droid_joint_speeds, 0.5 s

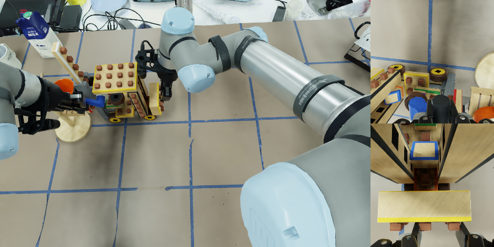R joints 112 -52 76 -120 -77 -70, 620 83 103, -1 25 -97, 100 4 0, 46. L joints -73 -86 -119 -53 73 192, 515 306 208, 26 -22 -94, -3 97 -23, 21. Camera 177 -20 802, 42 4 -91, -2 -100 -5

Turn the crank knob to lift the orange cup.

[0.00, 0.00, 0.00, 0.00, 0.00, 0.00, 0.94, 0.02, -0.05, -0.07, 0.11, 0.00, 0.02, 1.00]
